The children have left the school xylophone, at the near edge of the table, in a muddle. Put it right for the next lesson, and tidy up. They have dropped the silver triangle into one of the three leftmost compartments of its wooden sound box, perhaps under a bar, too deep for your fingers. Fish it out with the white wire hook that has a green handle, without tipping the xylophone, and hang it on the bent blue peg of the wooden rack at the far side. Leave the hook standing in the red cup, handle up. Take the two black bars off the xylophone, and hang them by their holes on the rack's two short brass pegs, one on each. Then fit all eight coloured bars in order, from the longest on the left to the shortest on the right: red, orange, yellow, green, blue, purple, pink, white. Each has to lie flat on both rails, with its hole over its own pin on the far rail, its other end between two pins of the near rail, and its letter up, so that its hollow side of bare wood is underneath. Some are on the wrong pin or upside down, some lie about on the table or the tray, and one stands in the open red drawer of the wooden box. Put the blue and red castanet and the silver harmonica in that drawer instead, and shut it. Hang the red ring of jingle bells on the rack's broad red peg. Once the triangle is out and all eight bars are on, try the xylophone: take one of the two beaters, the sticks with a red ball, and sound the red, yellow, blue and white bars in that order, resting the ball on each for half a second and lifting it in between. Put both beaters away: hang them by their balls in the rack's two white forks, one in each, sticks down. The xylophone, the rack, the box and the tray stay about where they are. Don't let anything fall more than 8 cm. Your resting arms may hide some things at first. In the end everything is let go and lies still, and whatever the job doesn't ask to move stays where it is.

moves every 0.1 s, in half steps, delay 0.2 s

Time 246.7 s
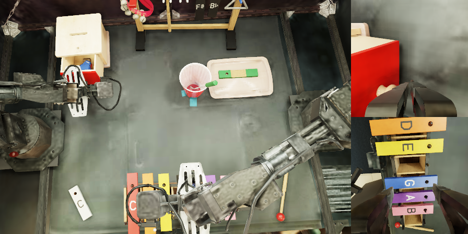C573 R502658248482598497493501600059 L418705338494591541492459591002

L501486552
L500488548502498498500
L500490542
L501490536
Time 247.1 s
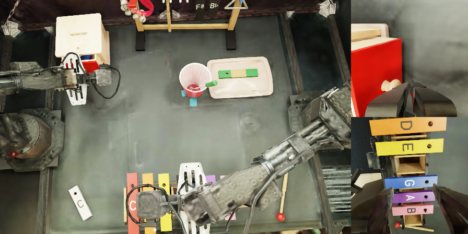C573 R502658248482598497493501600059 L417702347495591541491459591002

L502494524
L502494520
L502494520
L500494522
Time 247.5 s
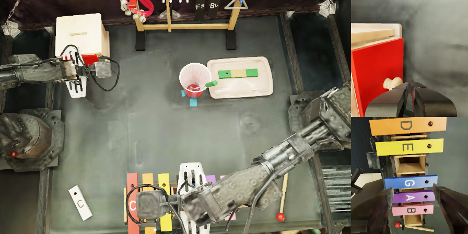C573 R502658248482598497493501600059 L417702351495591541491458590002

L500494522
L500494522
L502494520
L503496514
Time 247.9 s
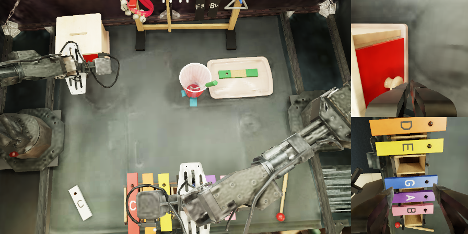C573 R502658248482598497493501600059 L417701354495591541491458591002

L503496510
L501496508
L501496508
L499496508
